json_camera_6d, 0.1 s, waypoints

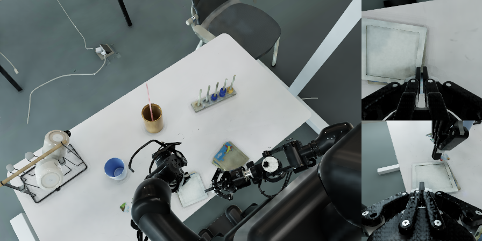R 107 272 1047, -83 44 36, -30 -88 38, 0. L -18 269 1052, 7 50 86, -87 46 -19, 6. Camera 1108, 0 -40 -92
{"right": {"position": [0.107, 0.272, 1.047], "rotation": [-0.480, -0.204, -0.854, -0.298, -0.877, 0.377], "gripper": 0.000}, "left": {"position": [-0.018, 0.269, 1.052], "rotation": [0.490, 0.736, -0.467, -0.869, 0.456, -0.193], "gripper": 0.006}}

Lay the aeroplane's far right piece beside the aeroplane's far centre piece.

{"right": {"position": [0.112, 0.265, 1.045], "rotation": [-0.469, -0.215, -0.857, -0.295, -0.876, 0.381], "gripper": 0.000}, "left": {"position": [-0.067, 0.277, 1.052], "rotation": [0.495, 0.734, -0.465, -0.866, 0.460, -0.196], "gripper": 0.003}}
